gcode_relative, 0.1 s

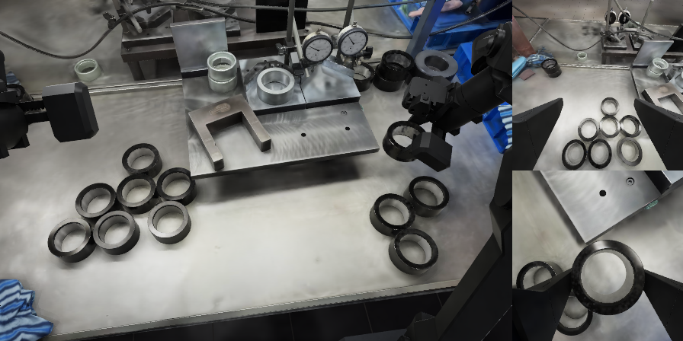R 380 -343 99, 19 35 -92, 87 -49 -1, 71. L 351 238 290, 78 3 -62, 4 -100 1, 86. Camera 10 -11 628, 54 -6 -84, -12 -99 -1

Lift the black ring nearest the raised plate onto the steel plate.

T1 G91 G1 X0.2 Y0.0 Z12.9 A-0.3 B-0.2 C-3.5 S59.2
